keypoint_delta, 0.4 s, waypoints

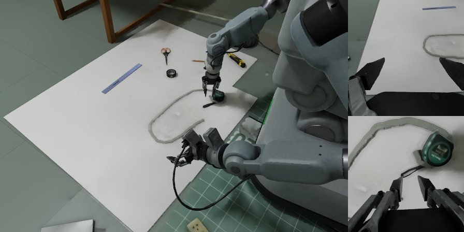R 184 995 1015, -2 100 -6, 100 2 2, 32. L 11 836 576, -61 60 52, 65 0 76, 101. Camera 1064, 0 75 66, 100 0 0

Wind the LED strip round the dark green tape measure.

R484503444488499504487497455
